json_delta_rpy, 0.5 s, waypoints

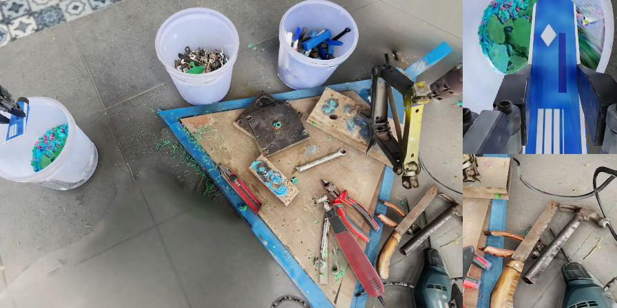R 433 -205 214, 82 15 -55, 18 -98 0, 101. L 240 669 235, 12 14 -98, 86 -52 3, 27. Camera 257 171 752, 27 19 -94, 55 -84 -1

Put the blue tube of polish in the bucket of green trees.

{"left": {"position": {"x": -23.7, "y": 22.6, "z": -100.5}, "rotation": {"roll": -1.3, "pitch": 2.5, "yaw": 4.0}, "grip": 0.00}}
